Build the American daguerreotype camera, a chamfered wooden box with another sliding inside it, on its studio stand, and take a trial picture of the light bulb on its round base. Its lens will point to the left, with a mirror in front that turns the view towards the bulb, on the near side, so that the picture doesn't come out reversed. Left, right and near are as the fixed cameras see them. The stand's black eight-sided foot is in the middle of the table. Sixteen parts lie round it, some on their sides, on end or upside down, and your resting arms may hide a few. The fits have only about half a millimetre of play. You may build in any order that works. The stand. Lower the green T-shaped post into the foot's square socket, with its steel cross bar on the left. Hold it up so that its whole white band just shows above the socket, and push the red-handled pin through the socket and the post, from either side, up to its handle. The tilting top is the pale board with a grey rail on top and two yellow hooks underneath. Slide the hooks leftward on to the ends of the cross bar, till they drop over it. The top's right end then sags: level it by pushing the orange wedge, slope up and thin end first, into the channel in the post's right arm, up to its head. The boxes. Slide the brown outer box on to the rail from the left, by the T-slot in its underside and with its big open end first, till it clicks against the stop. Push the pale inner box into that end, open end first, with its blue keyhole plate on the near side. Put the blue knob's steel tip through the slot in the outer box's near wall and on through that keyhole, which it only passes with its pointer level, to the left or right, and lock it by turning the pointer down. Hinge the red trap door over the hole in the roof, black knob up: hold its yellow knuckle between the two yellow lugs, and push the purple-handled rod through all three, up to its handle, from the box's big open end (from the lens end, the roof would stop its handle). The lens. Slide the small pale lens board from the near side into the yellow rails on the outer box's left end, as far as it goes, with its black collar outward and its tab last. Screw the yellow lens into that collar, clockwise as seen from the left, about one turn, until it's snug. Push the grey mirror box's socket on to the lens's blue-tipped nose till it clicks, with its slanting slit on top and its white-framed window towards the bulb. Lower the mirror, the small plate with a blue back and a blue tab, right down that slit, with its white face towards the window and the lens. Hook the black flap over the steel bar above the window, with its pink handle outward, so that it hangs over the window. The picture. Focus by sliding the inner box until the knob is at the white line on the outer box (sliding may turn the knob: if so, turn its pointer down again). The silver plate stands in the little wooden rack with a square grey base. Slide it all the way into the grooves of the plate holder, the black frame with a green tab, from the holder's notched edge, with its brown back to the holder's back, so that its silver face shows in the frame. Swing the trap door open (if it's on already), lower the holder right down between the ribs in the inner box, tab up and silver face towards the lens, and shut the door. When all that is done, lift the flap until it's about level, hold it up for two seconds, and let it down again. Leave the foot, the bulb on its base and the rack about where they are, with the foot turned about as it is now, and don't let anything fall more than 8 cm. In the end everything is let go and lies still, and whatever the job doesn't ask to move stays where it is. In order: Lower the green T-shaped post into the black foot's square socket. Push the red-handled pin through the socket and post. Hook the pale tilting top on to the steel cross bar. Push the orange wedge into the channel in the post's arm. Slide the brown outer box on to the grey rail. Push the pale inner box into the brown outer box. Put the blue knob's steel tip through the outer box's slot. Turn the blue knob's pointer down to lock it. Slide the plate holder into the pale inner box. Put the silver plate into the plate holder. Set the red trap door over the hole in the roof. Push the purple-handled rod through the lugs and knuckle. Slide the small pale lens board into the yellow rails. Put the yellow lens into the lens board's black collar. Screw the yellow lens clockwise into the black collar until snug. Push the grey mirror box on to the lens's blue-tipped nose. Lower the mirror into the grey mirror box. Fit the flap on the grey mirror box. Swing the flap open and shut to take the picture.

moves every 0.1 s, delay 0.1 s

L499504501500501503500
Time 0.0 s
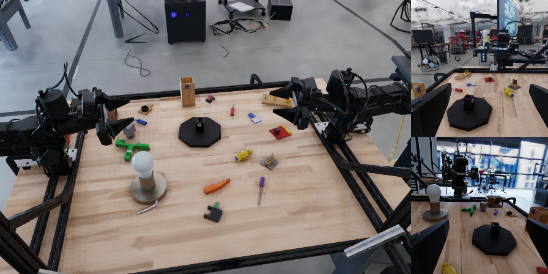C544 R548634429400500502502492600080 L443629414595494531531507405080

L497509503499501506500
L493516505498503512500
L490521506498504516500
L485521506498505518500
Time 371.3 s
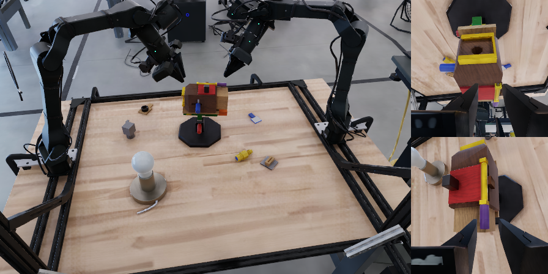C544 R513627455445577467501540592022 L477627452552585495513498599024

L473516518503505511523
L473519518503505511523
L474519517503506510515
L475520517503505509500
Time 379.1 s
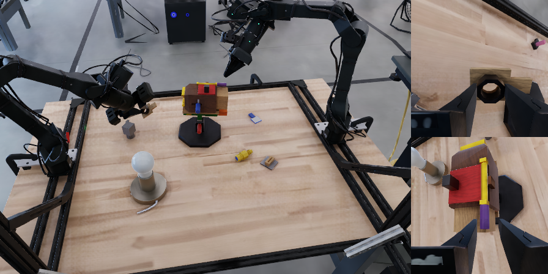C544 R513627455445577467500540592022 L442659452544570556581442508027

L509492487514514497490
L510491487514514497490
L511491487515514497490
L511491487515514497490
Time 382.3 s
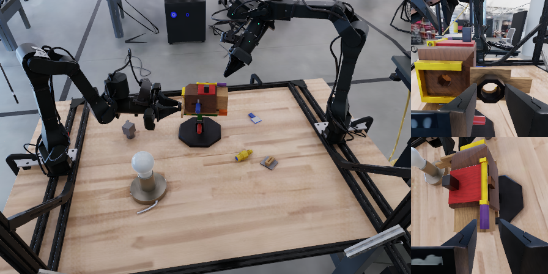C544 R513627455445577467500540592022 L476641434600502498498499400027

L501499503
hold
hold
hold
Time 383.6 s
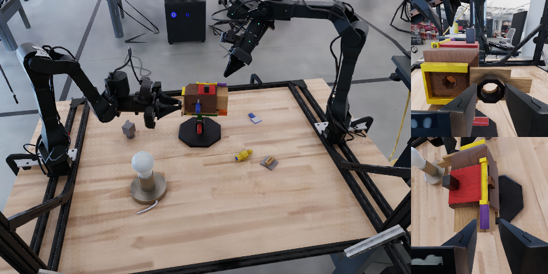C544 R513627455445577467500540592022 L477640435600502497497499400027

L501499504
L501500504
L501500505
L500500505
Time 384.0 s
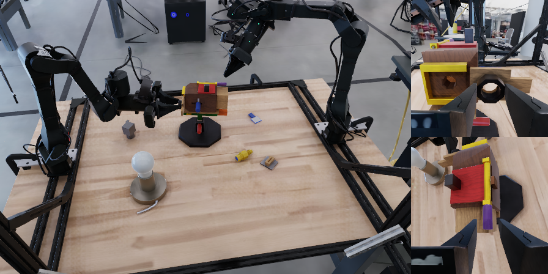C544 R513627455445577467500540592022 L477640436600501496496499400027

L500500504
L500500502
hold
hold
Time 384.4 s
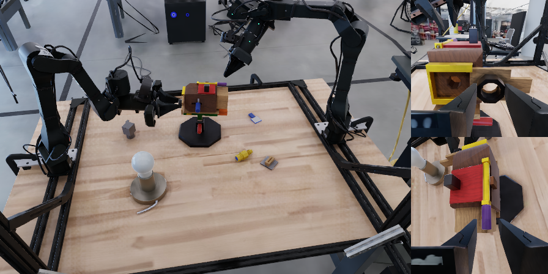C544 R513627455445577467500540592022 L477640437600501497497499400027

hold
L501500499
L500500498
L500500496
L500501495
L500501495
L500500496
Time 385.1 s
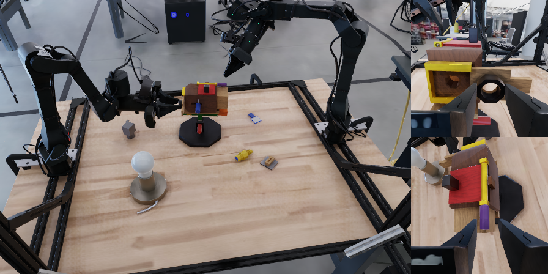C544 R513627455445577467500540592022 L477641436600502498498499400027

L500499497
L500499497
L499499498
hold
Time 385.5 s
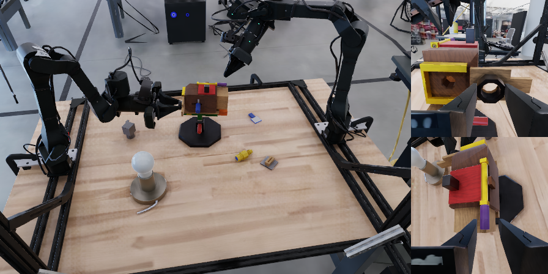C544 R513627455445577467500540592022 L477640435600502497497499400027

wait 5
L500499501
L501500503
L500500504
L500500504
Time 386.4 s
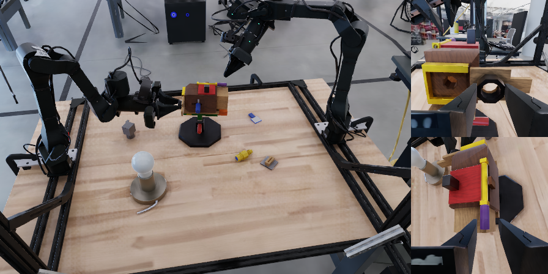C544 R513627455445577467500540592022 L477640435600502498498499400027

L500500503
L501501503
L501500504
L500500504
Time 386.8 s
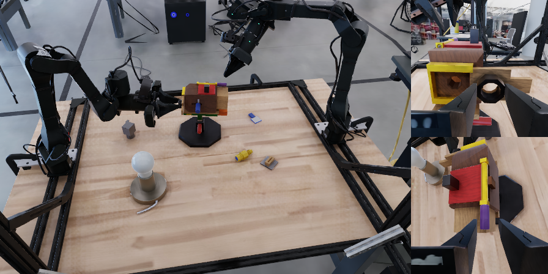C544 R513627455445577467500540592022 L477640437600502498498499400027

L500499502
L501500502
L501499502
hold
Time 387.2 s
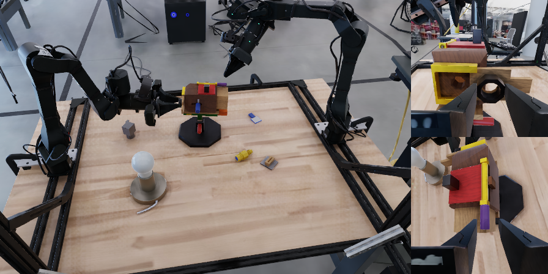C544 R513627455445577467500540592022 L477640438600502498498499400027

hold
hold
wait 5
L500500501501500501509
L500500504
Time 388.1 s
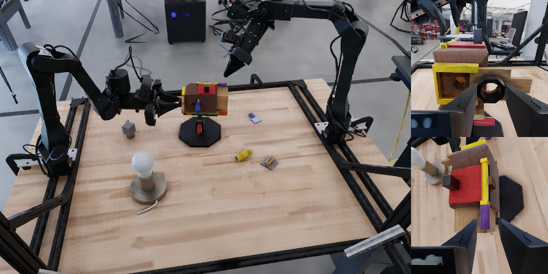C544 R513627455445577467500540592022 L477640438600502498498499400027

L501500508
L500500512
L500500512
L500500511
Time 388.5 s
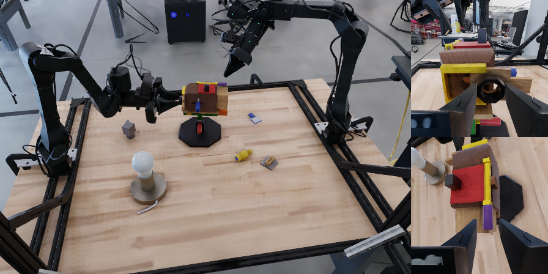C544 R513627455445577467500540592022 L477640441600502498498499400028

L500500508
L500500508
L500501507
L500501506
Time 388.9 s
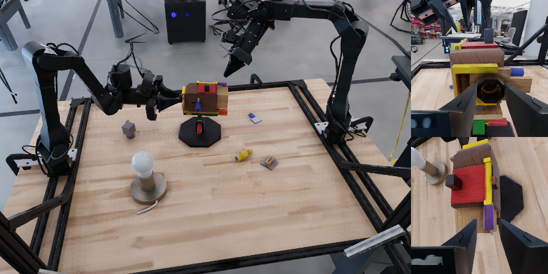C544 R513627455445577467500540592022 L477640445600502498498499400028

L500500505
L500500504
L500501504
L500500505
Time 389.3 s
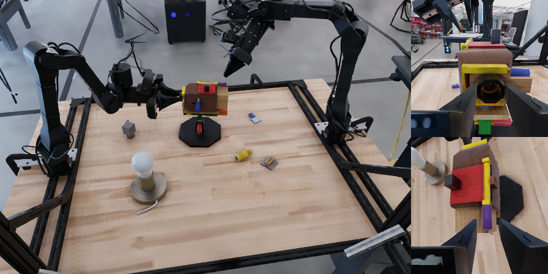C544 R513627455445577467500540592022 L477640446600502498498499400028

L500500503
hold
hold
hold
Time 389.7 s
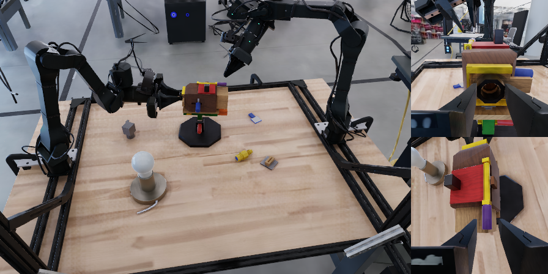C544 R513627455445577467500540592022 L477640447600502497498499400028

L500500500499501500514
L500501500499501500512
L500501500500500500508
hold
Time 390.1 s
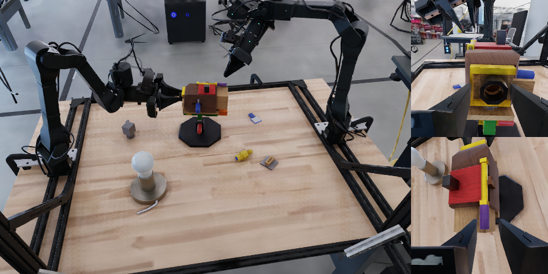C544 R513627455445577467500540592022 L477640447600502497497499400039

hold
hold
L498501500
L497500500
L490500499
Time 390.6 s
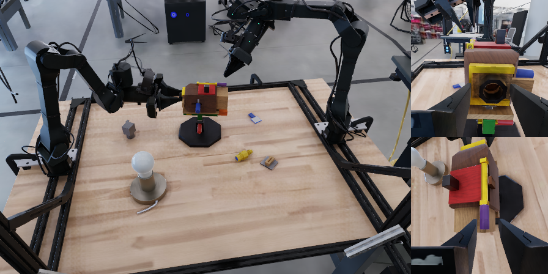C544 R513627455445577467500540592022 L476640447600502497497499400039

L482500500
L478500491496499503500
L479498482493498504500
L490499471489496507500
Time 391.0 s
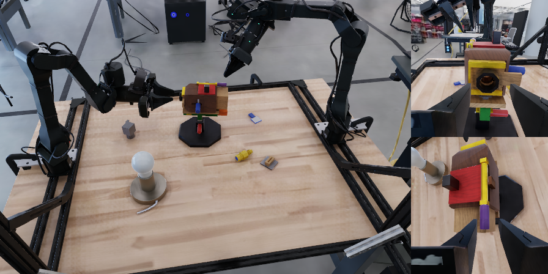C544 R513627455445577467500540592022 L469640444600505498498494400039

L500499467487495508500
L503500478491497506500
L508504480491496507500
L515506475490494509500
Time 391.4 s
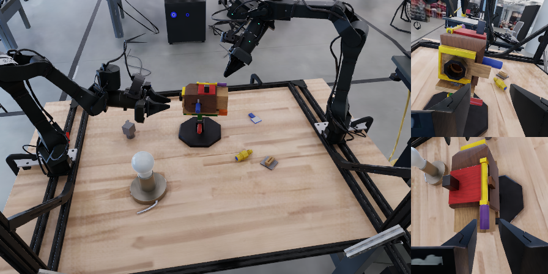C544 R513627455445577467500540592022 L469640435599514502504482402039

L512505481492495507500
L513507485493495507500
L519510480492495509500
L517509481494495509500
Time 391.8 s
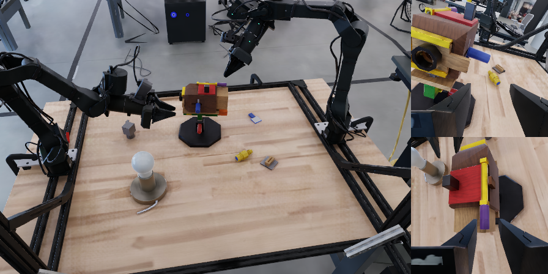C544 R513627455445577467500540592022 L474643426596525506513474404039

L517511483494495509500
L521513480495495510500
L520513481495494510500
L521514484497494510500
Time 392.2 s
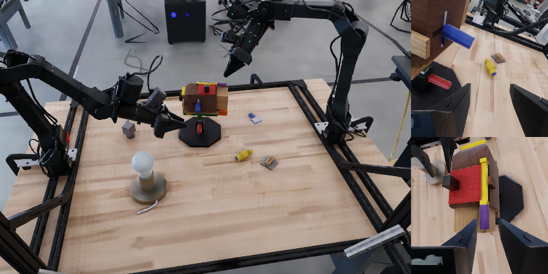C544 R513627455445577467500540592022 L482648418591539511524469408039

L524515482497494511500
L523515481498494511500
L523515484499494511500
L526518486501494511500
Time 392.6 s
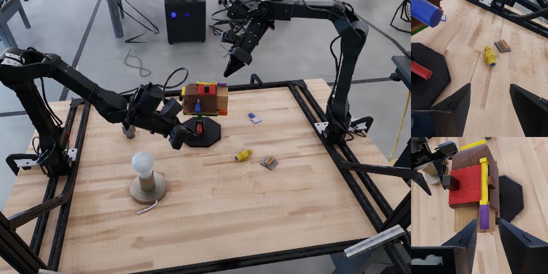C544 R513627455445577467500540592022 L492654410582554518538472412039

L526517486502494511500
L528516488503494510500
L530517492504494511500
L529515493505495510500
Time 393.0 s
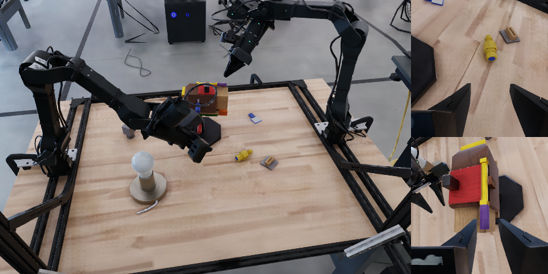C544 R513627455445577467500540592022 L501661406573564525546481413039

L525514499505496508500
L522511501505497505500
L519509504504497504500
L515506503503498504500
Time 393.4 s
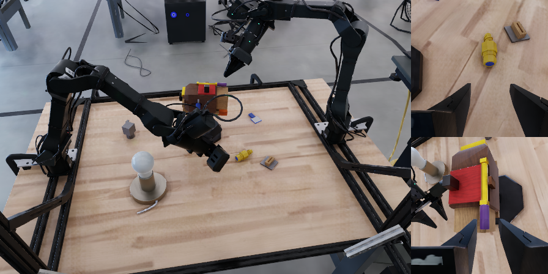C544 R513627455445577467500540592022 L511666405564569533553492415039

L512505502502499503500
L509504502
L508503502502499501500
L506502502
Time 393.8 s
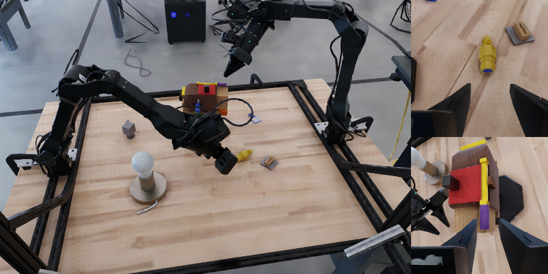C544 R513627455445577467500540592022 L515668406562570536554496416039

L505503502
L505502502501500501500
L505502502
L504502502
